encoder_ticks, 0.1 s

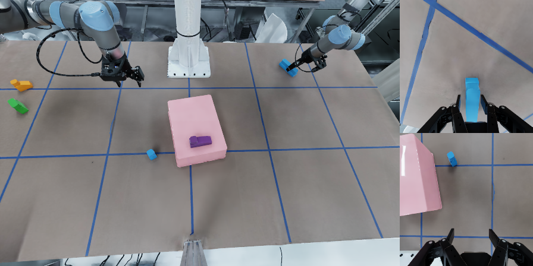R joints 32 -78 129 -100 111 67, 329 -274 172, 0 0 -100, -1 -100 0, 87. L joints -10 -53 -97 -175 -114 -115, 75 646 27, -30 -17 -94, 49 -87 0, 54. Camera 861 -12 789, -42 6 -91, 5 100 5
2412,1156,3514,905,3312,2808,87,1938,1449,944,58,748,739,54

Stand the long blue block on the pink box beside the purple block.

2412,1156,3514,905,3312,2808,87,1942,1442,949,57,751,738,54
